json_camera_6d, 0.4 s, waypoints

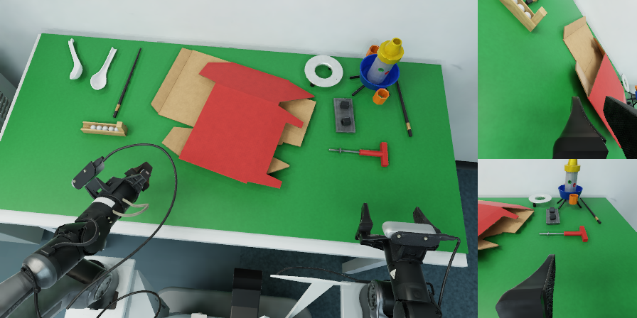R 319 113 747, 10 -72 69, 100 7 -7, 100. L -219 27 802, 26 -52 81, 71 -47 -52, 31. Camera 861, 0 -38 -93
{"right": {"position": [0.319, 0.113, 0.747], "rotation": [-0.008, -0.695, -0.719, 0.995, 0.065, -0.074], "gripper": 0.100}, "left": {"position": [-0.219, 0.027, 0.802], "rotation": [-0.651, -0.716, -0.252, 0.714, -0.465, -0.523], "gripper": 0.031}}

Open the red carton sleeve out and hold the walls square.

{"right": {"position": [0.319, 0.113, 0.747], "rotation": [-0.008, -0.695, -0.719, 0.995, 0.065, -0.074], "gripper": 0.100}, "left": {"position": [-0.175, -0.014, 0.857], "rotation": [-0.886, -0.440, 0.148, 0.301, -0.786, -0.539], "gripper": 0.030}}
